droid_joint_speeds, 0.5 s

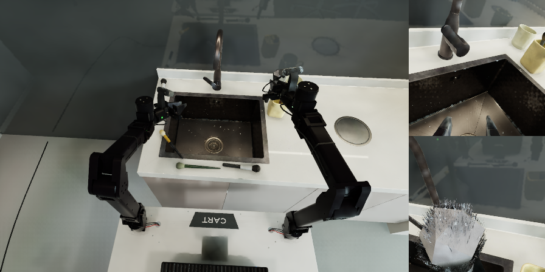R joints 6 86 78 -4 -11 1, 483 -209 283, 92 32 -23, 31 -95 -9, 19. L joints -4 93 59 15 38 -6, 453 158 166, 69 -68 -26, -60 -73 31, 29. Camera -143 34 912, 51 2 -86, 4 -100 0

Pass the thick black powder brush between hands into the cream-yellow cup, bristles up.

[-0.13, 0.52, 0.40, 0.10, 0.36, -0.03, 0.93, 0.14, 0.68, 1.12, -1.18, -0.80, -0.02, 0.66]
